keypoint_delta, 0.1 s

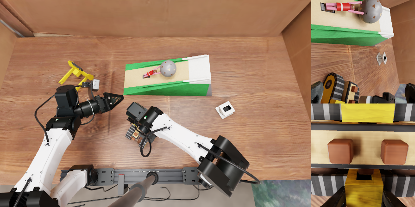R -21 779 133, -3 100 2, 54 0 84, 32. L -156 660 246, 80 39 46, 50 -85 -16, 83. Camera 850, 0 95 33, 100 0 0

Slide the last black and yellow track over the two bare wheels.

R489500508515500529481500475 L500500500498504501502497499
